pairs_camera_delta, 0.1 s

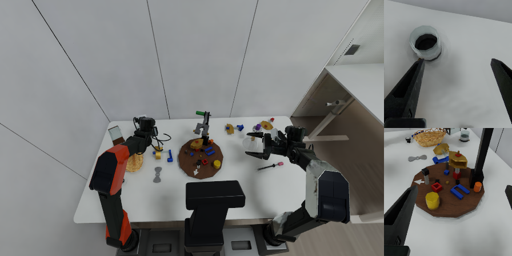R 250 67 724, -95 -14 27, 27 -78 56, 91. L -252 5 924, -22 -27 94, 96 -21 17, 68. Camera 831, -2 -62 -79

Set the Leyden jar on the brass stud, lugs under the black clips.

R: position x=+2 y=+0 z=+1 rotation rx=-1.3 ry=-0.2 rz=+0.5 grip=+1 | L: position x=-16 y=+6 z=+16 rotation rx=-2.2 ry=-4.0 rz=-7.6 grip=+1
